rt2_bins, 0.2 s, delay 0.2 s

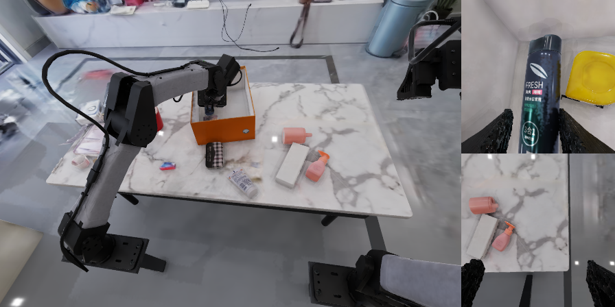R 279 -360 307, 46 -2 -89, -2 -100 1, 94. L 554 138 38, 53 39 -75, 28 -92 -28, 44. Camera -41 -76 552, 56 15 -81, 14 -99 -8

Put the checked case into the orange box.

0 128 128 128 128 128 128 0 124 127 148 128 128 128 135
